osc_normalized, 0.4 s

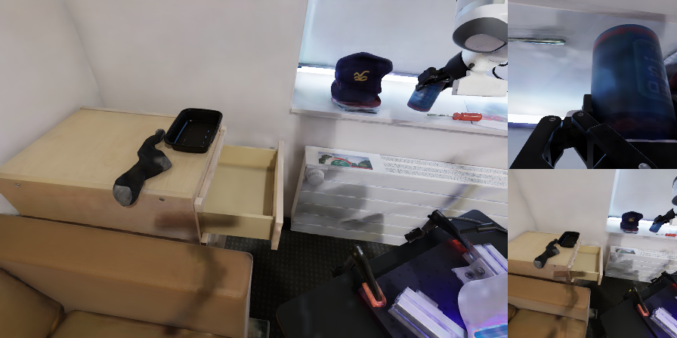R 529 -444 166, 58 -27 -77, 43 91 0, 73. Camera 67 422 480, 67 -34 -66, -42 -91 5

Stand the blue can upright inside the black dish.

[0.057, 0.355, 0.030, 0.008, -0.002, 0.132, 0.27]
